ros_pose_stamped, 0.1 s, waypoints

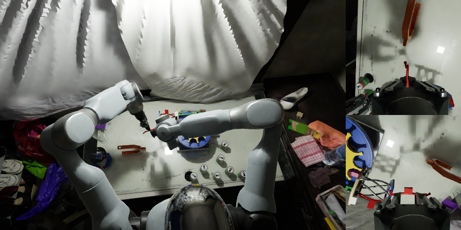R 448 105 234, 39 23 -89, -43 90 4, 35. L 465 145 209, -20 -24 -95, 94 23 -25, 6. Camera 14 46 1230, 46 -3 -89, -8 -100 0
right_pose: {position: {x: 0.4476, y: 0.1054, z: 0.2336}, orientation: {x: -0.213, y: 0.950, z: 0.070, w: 0.219}}
right_gripper: {position: 0.0349}
left_pose: {position: {x: 0.4651, y: 0.1446, z: 0.2093}, orientation: {x: -0.601, y: -0.784, z: 0.156, w: 0.007}}
left_gripper: {position: 0.0057}

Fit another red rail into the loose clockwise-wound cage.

right_pose: {position: {x: 0.4497, y: 0.1086, z: 0.2234}, orientation: {x: -0.211, y: 0.951, z: 0.072, w: 0.216}}
right_gripper: {position: 0.0352}
left_pose: {position: {x: 0.4651, y: 0.1447, z: 0.2093}, orientation: {x: -0.606, y: -0.780, z: 0.155, w: 0.008}}
left_gripper: {position: 0.0000}
